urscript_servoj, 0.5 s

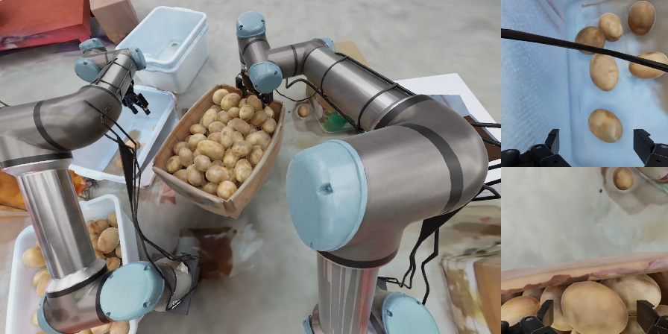R joints 112 -55 71 -114 -93 -129, 657 84 338, 13 0 -99, -48 -87 -6, 88. L joints 109 -32 49 -91 -98 33, 688 643 192, -20 -21 -96, 21 95 -25, 81. Camera 82 17 933, 44 8 -90, 11 -99 -4
servoj([1.9474, -0.9514, 1.2425, -1.9838, -1.6221, -2.2584]) # right
rq_move(0) # right
servoj([1.8987, -0.5653, 0.8566, -1.5941, -1.7051, 0.5840]) # left
rq_move(19) # left

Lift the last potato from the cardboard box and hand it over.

servoj([1.9495, -0.9455, 1.2481, -1.9904, -1.6301, -2.2576]) # right
rq_move(116) # right
servoj([1.9044, -0.5895, 0.7270, -1.4440, -1.7022, 0.5897]) # left
